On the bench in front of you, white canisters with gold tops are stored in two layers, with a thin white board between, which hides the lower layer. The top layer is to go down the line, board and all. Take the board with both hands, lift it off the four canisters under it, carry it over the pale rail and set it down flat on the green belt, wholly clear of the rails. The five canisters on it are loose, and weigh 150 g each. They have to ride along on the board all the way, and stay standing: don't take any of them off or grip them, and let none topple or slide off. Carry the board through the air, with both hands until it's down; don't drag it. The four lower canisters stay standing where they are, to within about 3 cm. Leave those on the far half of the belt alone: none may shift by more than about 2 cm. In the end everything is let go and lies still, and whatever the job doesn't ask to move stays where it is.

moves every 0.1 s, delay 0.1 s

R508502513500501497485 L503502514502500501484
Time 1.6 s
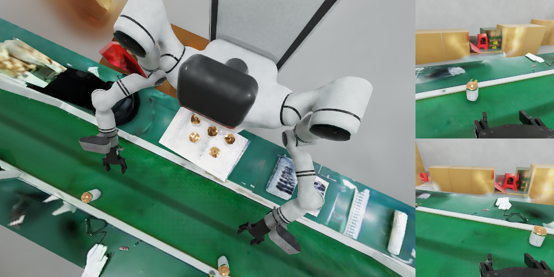C584 R395679231486558420401499516064e448642328 L539678162446556437423498564065e579642266

R516504525500503494485 L506504527505500503485
R518506529501504493491 L507507532506499503491
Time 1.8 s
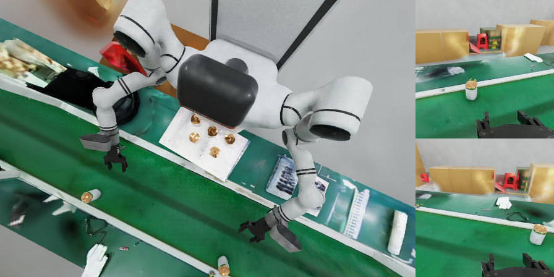C584 R397680234487558420401501517055e450642330 L540678165446557438423496564055e579642268

R518505529500503493500e513494532 L507506532506499503500e519495525
R519505530500503493500e512491537 L506507534506500503500e524492526
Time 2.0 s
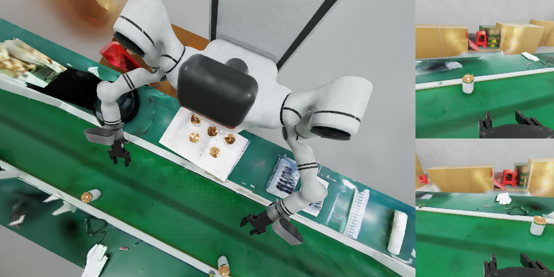C584 R401681240488559420402506519050e454641334 L540679172444558440423491563050e581641273

R515506532501504494500 L512507530505499501500
R517505529501504494500 L509507530506499503500
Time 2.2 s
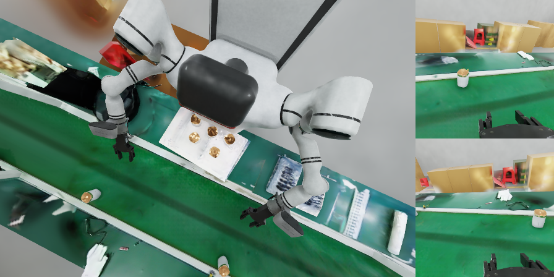C584 R405682246489560421403511522050e457640341 L542681179443559443423488563050e585640278

R521506529500503493500e519489527 L505506534506500504500e513490525
R520506527500503493500e516485530 L505506532506499503500e517488526
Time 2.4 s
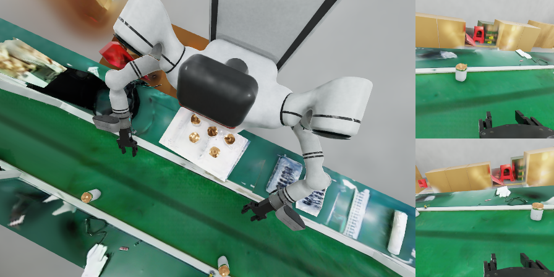C584 R409683252490560421404515524050e461638345 L543682185442560445424483562050e586639282

R517506530501504494500 L508507531505499502500
R520505529501503494500 L507507533505500502500
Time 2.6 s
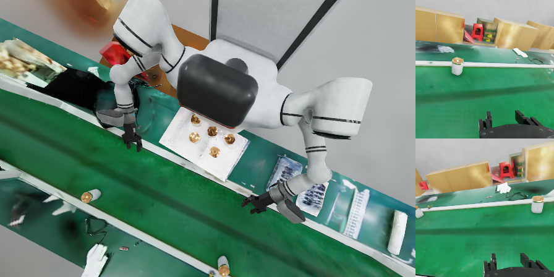C584 R413684257491561421406520526050e465635350 L543683192441561447424479561050e589636288

R521506527500503494500e518483523 L505507532506499503500
R522506526500503493500e517480525 L503506532506499503500e512485523
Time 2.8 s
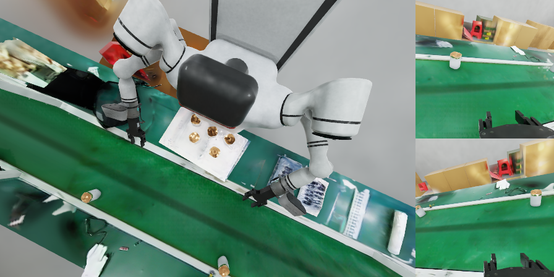C584 R417685263492561421407524528050e469633354 L545684198440562449424475560050e590635292

R520507530501504493500 L502506533506499503500e514482524
R520506527501504494500 L506507532505499502500
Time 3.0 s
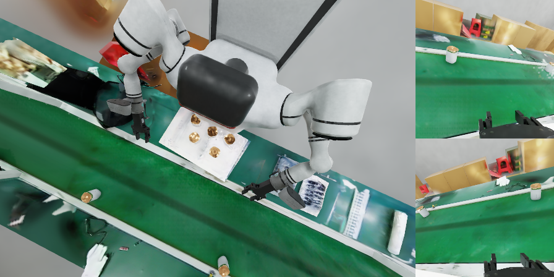C584 R421686269493562422409528530050e473629358 L544685205438562452425471559050e591632297

R522506526500504493500e517479517 L505507531505500502500
R524505526500503493500e514476519 L502507533506499503500e504484520
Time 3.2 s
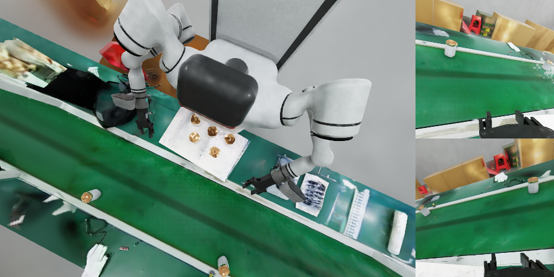C584 R426687274494562422411532532050e477626361 L545687211437563454425468558050e592629302

R520507529501503494500 L501507532506499503500e506483519
R521507526501504494500 L504507532506499502500
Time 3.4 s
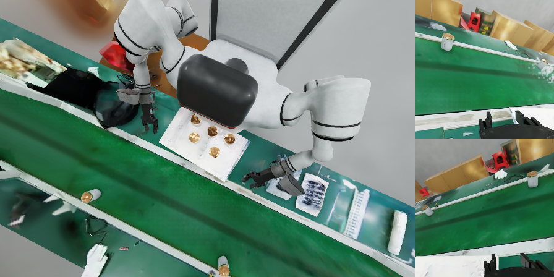C584 R431689279495563422413536534050e480621364 L545688218436563457426463556050e593626305

R524507526501504493500 L503507533506499502500
R524506524500503493500e511480510 L501508533506500503500
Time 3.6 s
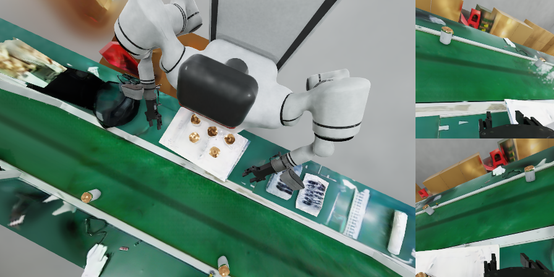C584 R435690285496563423415539536050e484618365 L546689225435564459426460555050e593623309

R523506524500504493500e509479511 L500507532505499503500
R523507526501504494500 L499507532505499503500e501484515
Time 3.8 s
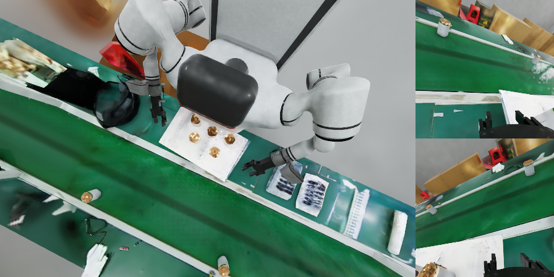C584 R440691289498563423418543538050e487614367 L546691231434564461427457553050e592621312

R522506523501503494500 L499507530505499503500e504484512
R514503513500502496500 L503505518504499501500
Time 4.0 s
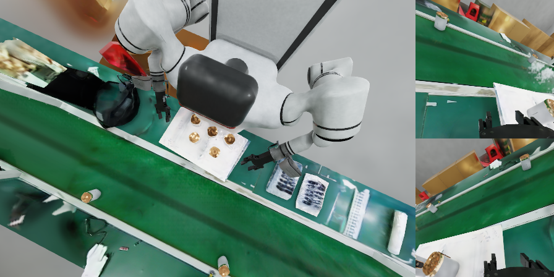C584 R445693295498564423421546540050e489611368 L545692238432564463428453552050e591618315

R511502510499502497500 L501503514503499501500
R512503510499502497500e500490506 L499503515502500501500
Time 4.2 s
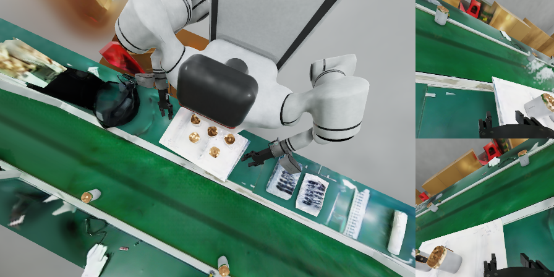C584 R447693297499564423422548541050e490610368 L545693241432564465428452550050e592616316

R512503510500502497500e498489507 L499504516503500501500
R508503511501501497500 L499502512502499502500
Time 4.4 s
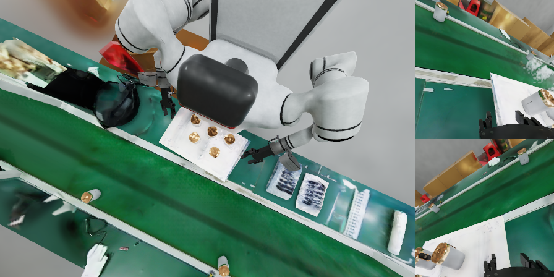C584 R450694299499563423424550542050e491608368 L545694245432564466429451550050e591615317

R507502508 L499502510e504493503
R506501505500500498500 L499502508502499501500e506493502
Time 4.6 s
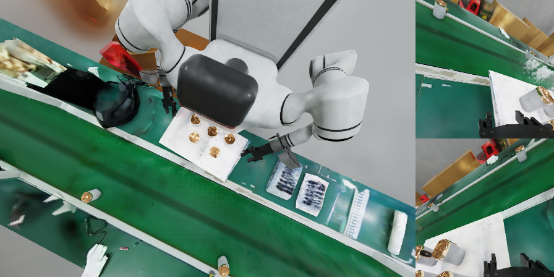C584 R452695301500564423425551543050e491607369 L545694247431564466429449549050e591614318

R506501505 L502502507
R506501505500501499500 L501502507
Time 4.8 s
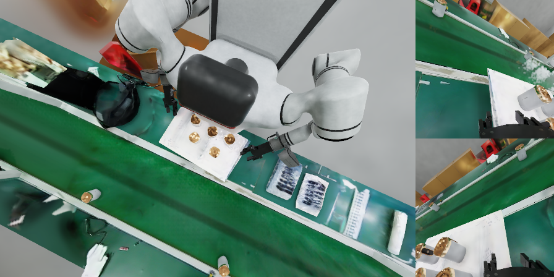C584 R453695302501564423426552543050e491606369 L545695248431564467429448548050e592613319

R505501504 L500502507502500501500
R505501503500501498500e498495504 L499501507
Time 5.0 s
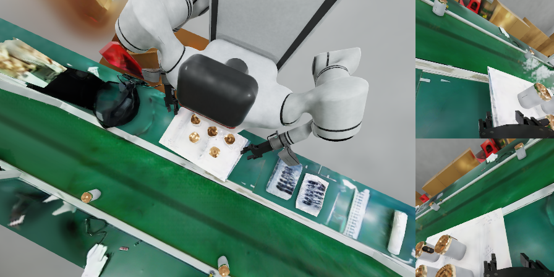C584 R454695303500564423426552543050e491606369 L545695250431564467429448548050e592613319

R503500502e496495505 L499500503
R501500502
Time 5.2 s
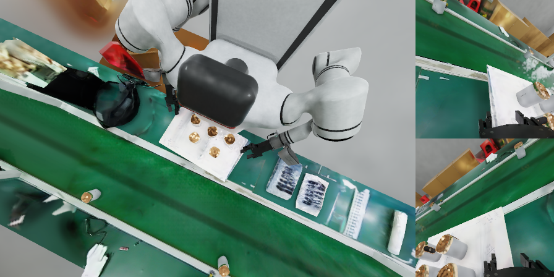C584 R455695304501564423427553543050e491605370 L545695251430564468430447547050e592613319

hold
hold
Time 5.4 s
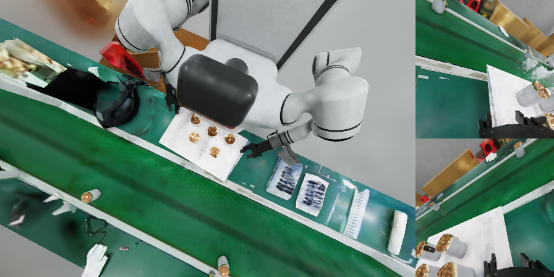C584 R455695304501564423427553544050e491605370 L545695251430564468430447547050e591613319

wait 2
R502507496 L497507501
R505514491 L495513501
R504516484 L488516496
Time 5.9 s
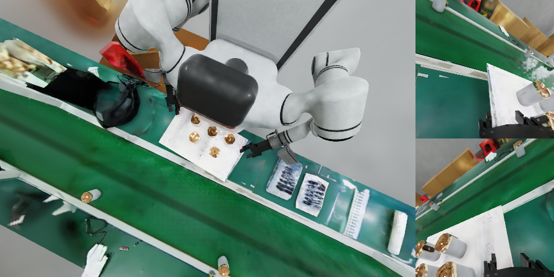C584 R455697303501564424427553544050e491606370 L544697251430564468430447547050e591613319

R501516481 L484516492
R500514482 L483514491
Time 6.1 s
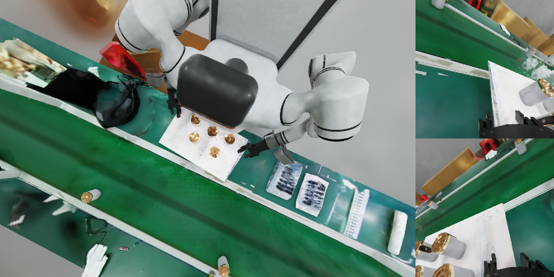C584 R456701300501564424427553544050e491609368 L541701251430564468430447547050e590616318

R500512484e490509500 L486512492e504506492
R500509489499499500494e489504503 L490508494499500500494e508502494
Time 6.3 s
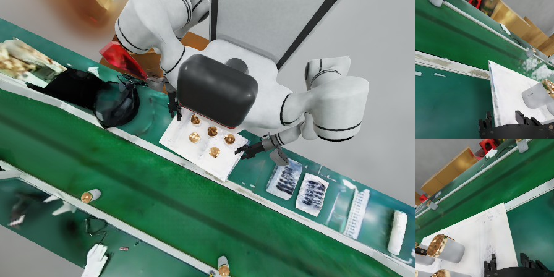C584 R456703296501564423427553544050e490611367 L538703249430564468430447547050e589618316

R499505494500499500494 L496505496500500499494
R499503497500500500488 L499503498500500499488
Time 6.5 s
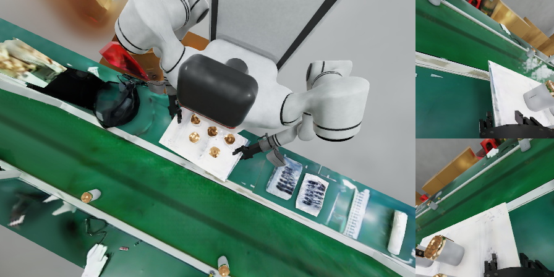C584 R456705294501564423427553543047e488612368 L536705248430564468429447547047e590618315

R501500499500500501488 L500500499499500500488
R500500500500500500488 L500500499500500500488
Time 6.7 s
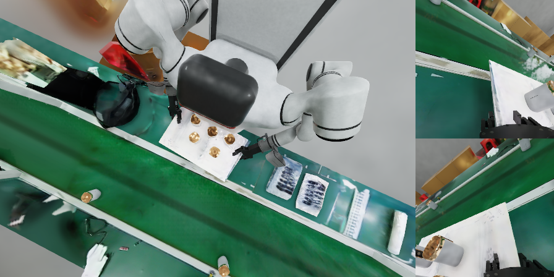C584 R456705294501564423427553543039e488612368 L536705248430564468429447547039e591619315

R500500499500500500488e493497506 L500500500500500500488e510496497
R501499499500500500488e492496507 L499499500499501500488e511496497
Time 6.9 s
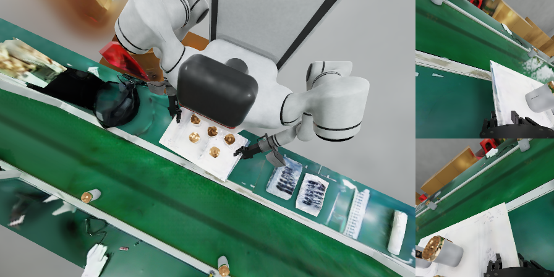C584 R456705294501564423427553544032e487612368 L536706248431564467429447546032e591618315

R502498499499499499488 L499498501500501500488
R501498499499499499494 L498498500500500500494
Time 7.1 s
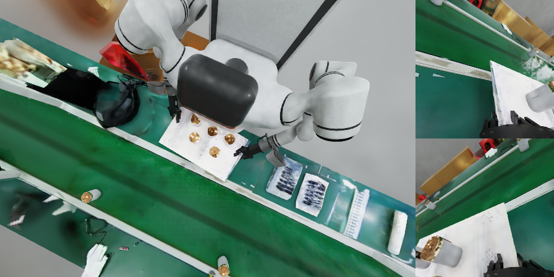C584 R456705294501564424427553544029e486611369 L537705248431564467429447546031e593618315

R501497498500500500494 L499497500500500501494
R502495498500500500494 L499496501500500501494
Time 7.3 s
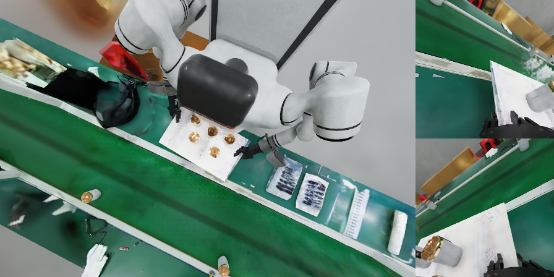C584 R456705294501564423427553544029e486611369 L537705248431564467429447546030e593618315

R502494499499500500504 L498494501500500500504
R502492499 L498491501
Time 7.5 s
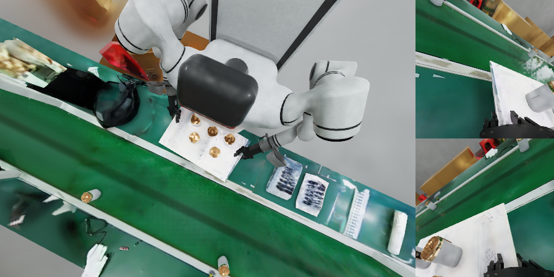C584 R456704294500564424427552544028e487610369 L537705247431564467429447546030e593617315

R502489499e496489508 L498489501e511491500
R502486499e496487509 L498487501e512490501
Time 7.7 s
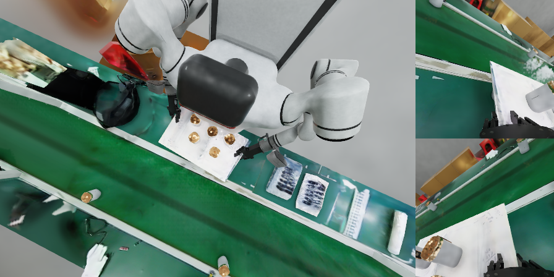C584 R456703294500564423427552544028e487609370 L537703247431565467429448546030e593616315

R502484499 L499485502
R503491499 L499490502
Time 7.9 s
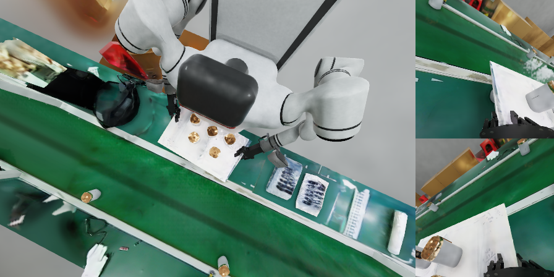C584 R455700294500564423427553544028e486607371 L536700247431564467429448546030e595614316

R503497500 L499497502
R502499499 L498499501
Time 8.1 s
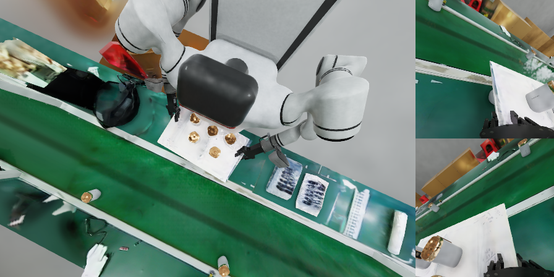C584 R456699294500564423427552543028e487606372 L537699247431565467429448546030e596613316

R502499499 L498498501
R502499498 L498498501
R502499498 L498498501
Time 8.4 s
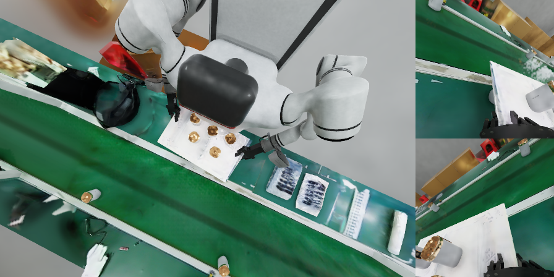C584 R456699294500564423427552544028e487606372 L537699248431565467428448546030e596613316

R501498498 L497498501
R501498498 L497498500
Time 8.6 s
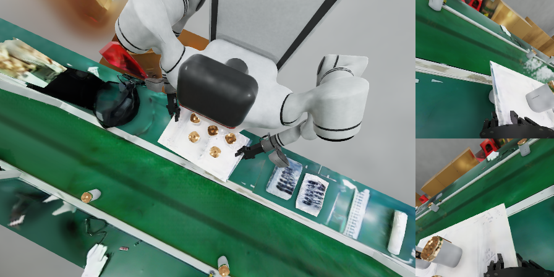C584 R456699295500564423427552544028e486606372 L537699248431565467428448546030e596613316

R502499498 L498499501
R502499499 L498499501
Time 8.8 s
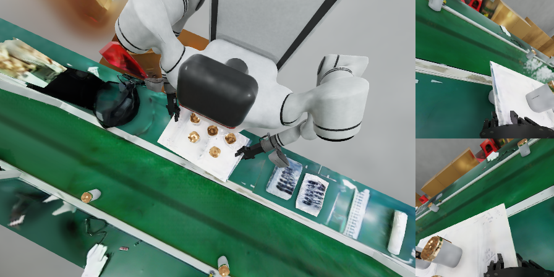C584 R456699294500564423427553544028e486605372 L537699247431565467428448546030e596613316

R502499499 L498500501
R502500499 L498500501
L498500501
R498500491 L495500493
R495500483 L491500485
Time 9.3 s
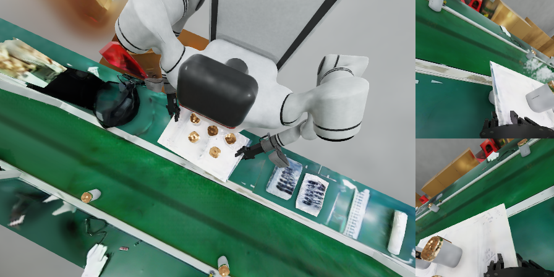C584 R455699294500564423427553544028e486606372 L537699247431565467428448546030e596613316

R490499474 L486498477
R487499469500498500500 L483498473
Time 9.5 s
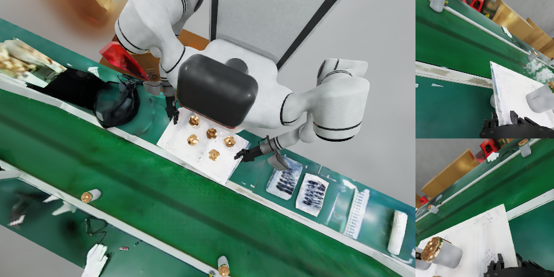C584 R454699290500564423428553544027e483607373 L535699243432565467428447545029e598615313

R490498474500498501504 L485498478
R490499474500497501500 L486498478499501501500
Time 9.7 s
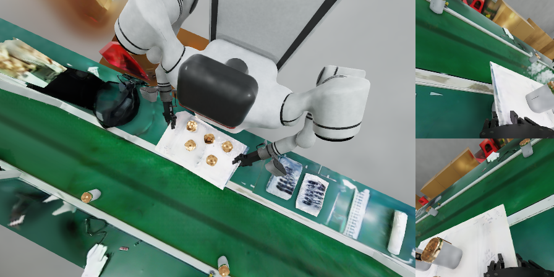C584 R451699284501564423428553544027e479610373 L533699237432565467428447545029e599618309

R489500470 L485499475
R488498469499497502500e475517494 L484498475499500501500
